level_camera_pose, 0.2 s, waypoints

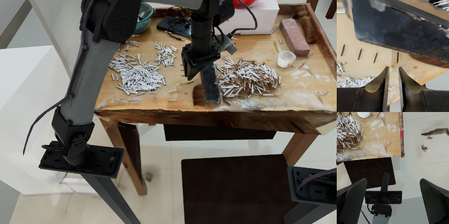R 434 238 452, 9 88 47, 99 -2 -15, 87. L 32 526 557, 1 100 1, 36 1 -93, 15. Camera 558, -6 79 61, 100 7 0
R609560363509588547599498485087 L508632389501600501536501407015

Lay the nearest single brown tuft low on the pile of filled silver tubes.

L509633388501600501535500406015
